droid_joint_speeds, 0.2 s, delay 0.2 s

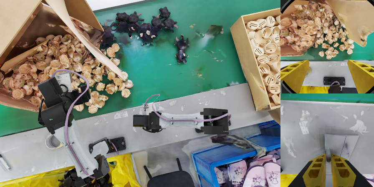R joints 76 108 73 -55 0 73, 78 26 33, 0 -1 -100, 6 -100 1, 8. L joints 12 77 98 -84 5 11, 271 344 306, 47 2 -88, 0 -100 -2, 94. Camera 78 92 1094, 16 -3 -99, -21 -98 0

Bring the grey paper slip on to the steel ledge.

[0.00, -0.01, 0.00, 0.00, 0.00, 0.00, 1.00, 0.00, 0.00, 0.00, 0.00, 0.00, 0.00, 0.00]
